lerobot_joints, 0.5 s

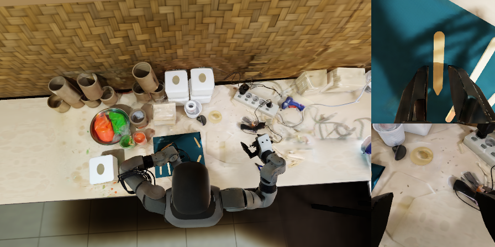R joints -9 -46 -48 -39 7 81 76, 241 -275 200, 74 33 -59, 38 -92 -4, 82. L joints -62 56 -76 -26 18 15 -74, 170 76 20, -15 -9 -98, -51 86 0, 20. Camera 45 23 1089, 30 0 -95, -3 -100 -1
{"right_j1.pos": -9.3, "right_j2.pos": -46.2, "right_j3.pos": -48.2, "right_j4.pos": -38.9, "right_j5.pos": 7.4, "right_j6.pos": 80.9, "right_j7.pos": 76.4, "right_grip.pos": 100, "left_j1.pos": -62.0, "left_j2.pos": 55.6, "left_j3.pos": -76.4, "left_j4.pos": -25.9, "left_j5.pos": 18.1, "left_j6.pos": 15.2, "left_j7.pos": -74.5, "left_grip.pos": 24}

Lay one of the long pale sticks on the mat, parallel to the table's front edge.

{"right_j1.pos": -9.3, "right_j2.pos": -46.2, "right_j3.pos": -48.2, "right_j4.pos": -38.9, "right_j5.pos": 7.4, "right_j6.pos": 80.9, "right_j7.pos": 76.4, "right_grip.pos": 100, "left_j1.pos": -70.0, "left_j2.pos": 72.5, "left_j3.pos": -78.9, "left_j4.pos": -20.1, "left_j5.pos": 14.8, "left_j6.pos": -23.4, "left_j7.pos": -71.5, "left_grip.pos": 35}
